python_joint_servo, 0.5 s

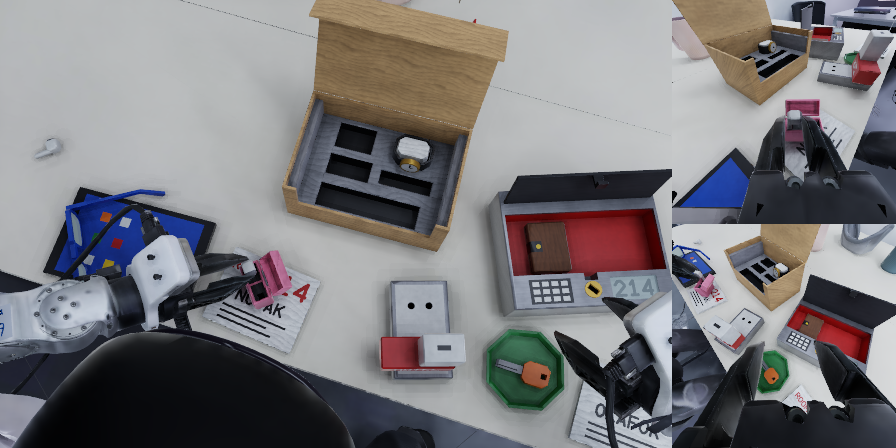R joints 7 -73 -25 -18 47 35 55, 249 -218 129, 48 62 -62, 78 -62 -2, 51. L joints -25 89 -78 -24 -47 -35 8, 206 106 54, 63 -69 -37, -74 -67 0, 15. Camera 96 -36 669, 29 10 -95, 33 -94 0
right.servo_j([0.126, -1.275, -0.439, -0.305, 0.825, 0.606, 0.961])
right.gripper.move(0.051)
left.servo_j([-0.429, 1.549, -1.368, -0.414, -0.827, -0.606, 0.143])
left.gripper.move(0.015)

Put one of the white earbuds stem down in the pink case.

left.servo_j([-0.427, 1.504, -1.371, -0.368, -0.813, -0.608, 0.145])
left.gripper.move(0.000)
